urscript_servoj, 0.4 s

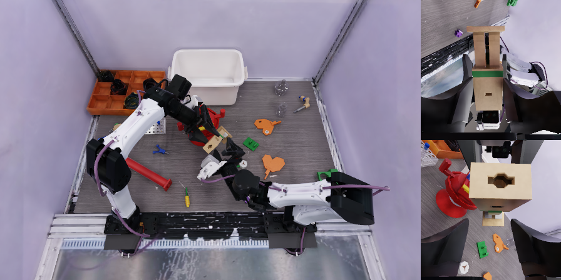R joints 73 71 26 46 48 -50, 225 -40 221, 90 44 2, 28 -60 75, 71. L joints -30 102 97 -63 48 -51, 247 -3 256, -14 -77 -62, 26 -63 73, 46. Camera -171 7 968, 49 -1 -87, -1 -100 0
servoj([1.2721, 1.2347, 0.4463, 0.8068, 0.8363, -0.8674]) # right
rq_move(46) # right
servoj([-0.5323, 1.7801, 1.6954, -1.0934, 0.8347, -0.8938]) # left
rq_move(118) # left

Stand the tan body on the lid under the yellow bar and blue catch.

servoj([1.2296, 1.2677, 0.5073, 0.8099, 0.7789, -0.8619]) # right
rq_move(48) # right
servoj([-0.5317, 1.7767, 1.6899, -1.0925, 0.8283, -0.8954]) # left
rq_move(166) # left
